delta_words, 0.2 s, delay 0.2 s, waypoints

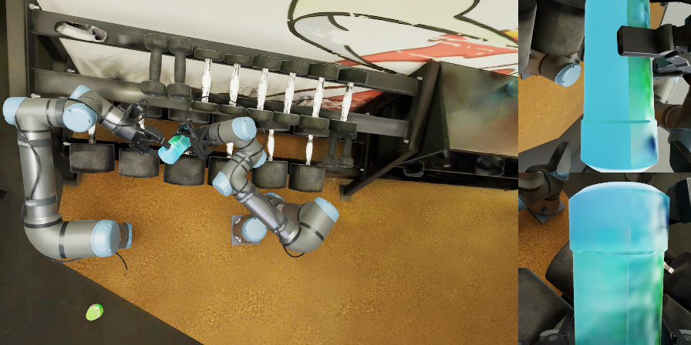R 2 1163 331, -69 73 0, -54 -51 67, 66. L -52 1116 277, 84 36 -41, 46 -87 19, 84. Camera 1757, 25 95 19, 97 -26 0

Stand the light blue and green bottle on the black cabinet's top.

R right 7 up 1 tipaway 0 close 40 L left 47 up 14 away 26 tipaway 0 close 1
